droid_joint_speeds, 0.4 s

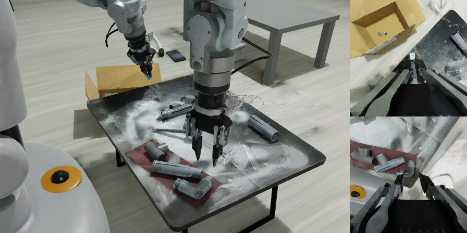R joints 68 71 -134 110 150 -29 13, 378 -206 350, -3 -3 -100, 39 -92 1, 37. L joints -14 -34 67 -100 -146 -7 -66, 504 306 306, 30 17 -94, 65 -76 7, 10. Camera 28 -651 823, 44 72 -54, 85 -52 0

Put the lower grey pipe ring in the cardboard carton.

[0.00, 0.00, 0.00, 0.00, 0.00, 0.00, 0.00, 0.59, 0.11, 0.25, -0.07, 0.02, 0.14, 0.26, 0.18, 1.00]
